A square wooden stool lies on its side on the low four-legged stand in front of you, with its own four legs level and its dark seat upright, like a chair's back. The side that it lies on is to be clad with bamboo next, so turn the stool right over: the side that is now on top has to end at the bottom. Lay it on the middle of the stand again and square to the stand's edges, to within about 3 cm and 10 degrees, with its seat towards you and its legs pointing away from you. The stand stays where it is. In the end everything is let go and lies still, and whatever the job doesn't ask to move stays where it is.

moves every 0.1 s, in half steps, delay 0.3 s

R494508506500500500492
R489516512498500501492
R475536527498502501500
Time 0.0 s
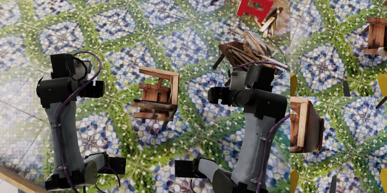C566 R584650323504587549600499495093 L447650330500588548600502496093

R462550541499504502500
R472538538502506501500
R475536543504510501500
R473540548506512498500
R462552553504512499500
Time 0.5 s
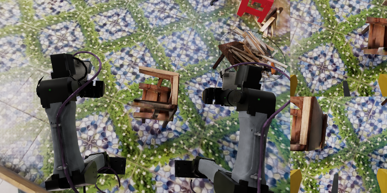C566 R578658325500590544600500498086 L447650330500588548600502496093

R460560554504512499500
R462558553506514500500
R462556553508514500500
R458556553508514500500
R456558553508514500500
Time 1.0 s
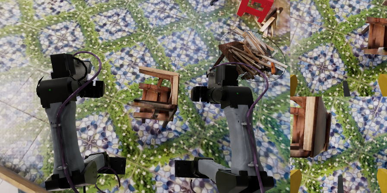C566 R571668331501591542600500496086 L447650330500588548600502496093

R454560549508514500500
R456560547508514500500
R455560545510514499500
R455560543510514499500
R471540534510514499500
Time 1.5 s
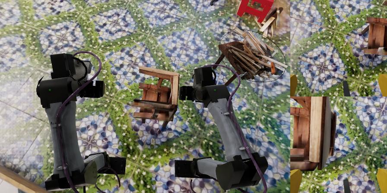C566 R561681337503591541600500494086 L447650330500588548600502496093

R474534533511514501500
R478530530511512501500
R475536527508510500500
R475536520506508498500
R481530518506508498500
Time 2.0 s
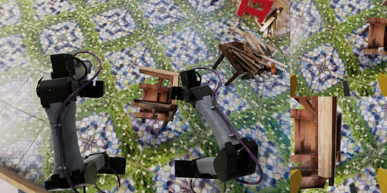C566 R553692342504591542599500490086 L447650330500588548600502496093

R486520517506508498500
R490518516506508498500
R491518513506508498500
R491520511503506497500
R490520509503506497500
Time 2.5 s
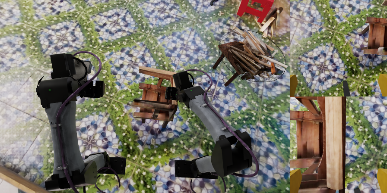C566 R549698344504590543599501488086 L447650330500588548600502496093

R490520509503506497500
R494516508503506497500
R498512507503504497500
R500508506
R499506504
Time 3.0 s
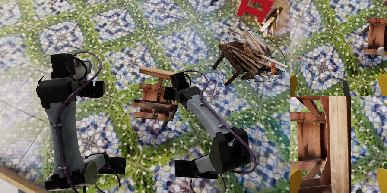C566 R547700345505590544599501486086 L447650330500588548600502496093

R501506504
R501506504
R501506502
R501506502
hold
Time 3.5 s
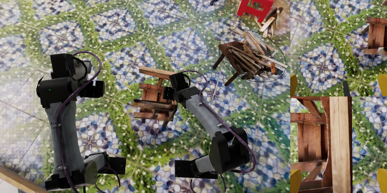C566 R546701345505589545599501486086 L447650330500588548600502496093

hold
hold
hold
hold
R499510504
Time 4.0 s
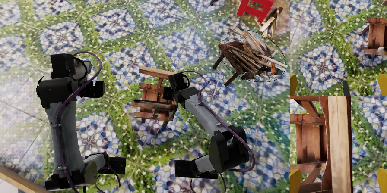C566 R547701346507589545599500485086 L447650330500588548600502496093

R499520511
R501540523
R504556532
R507562538
R506562540
R510548539506498505500
R509538537506498505500
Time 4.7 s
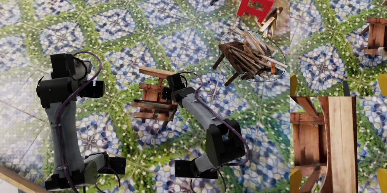C566 R546709348508590543599499485086 L447650330500588548600502496093

R506518525506496505500
R501506518504496505500
R501498510501494504460
R502498508501494504460
R502498506499496502460
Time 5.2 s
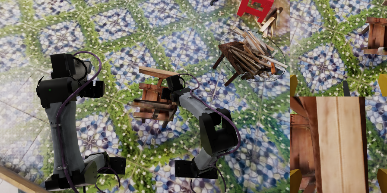C566 R547719353508589544599499483086 L447650330500588548600502496093

R499498504499494504460
R497498505499494504460
R497498503499494504460
R497498505499494502460
R497490505499494504490
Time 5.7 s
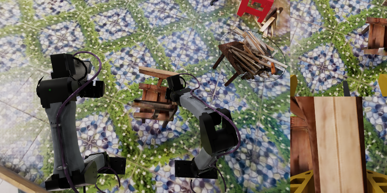C566 R548719353509589545598499483045 L447650330500588548600502496093

R497482505499494504490
R499462504500494506490
R497444505500494508490
R493434504500496508460
R490422503503496510460
R490422507507498508460
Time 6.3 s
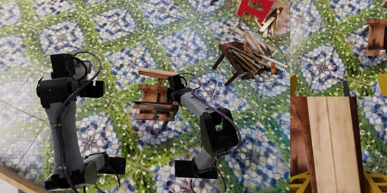C566 R549719353508589544599499484043 L447650330500588548600502496093

R489424512509498510490
R488424514511498509490
R488424514511498509490
R488426516513500509490
R488426516513500509490
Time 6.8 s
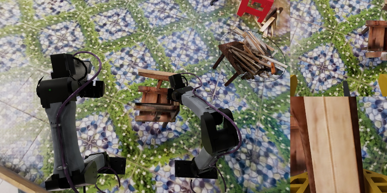C566 R549719352508591540599498484043 L447650330500588548600502496093

R487428519515500508490
R487432525517500509490
R486438536522502510490
R484446545526502509490
R485458546526502509490
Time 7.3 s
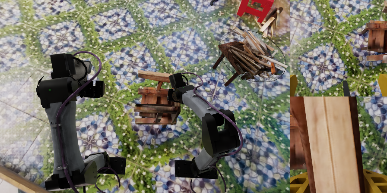C566 R550716349508593535599497486043 L447650330500588548600502496093

R489474539521504506490
R490488530514502506490
R492496523512502505490
R495498518509502503490
R495498516507502504490
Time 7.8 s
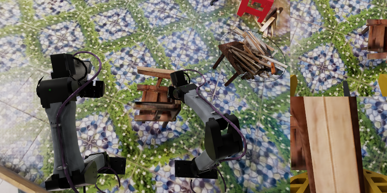C566 R549710351506591540599500486043 L447650330500588548600502496093

R497500511505502503490
R497504505
R500506500
R499508498
R501508498
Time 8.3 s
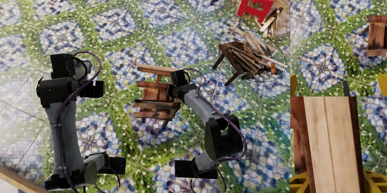C566 R548709354504589545599502486043 L447650330500588548600502496093

R501508498
R501508498
R501508498
R501508498
R501508498
R501506498
R501502502498494499490
R502498506498488499490
R505492515498474499490
R506486525498460499490
R505488538499450496490
R499492544499442496490
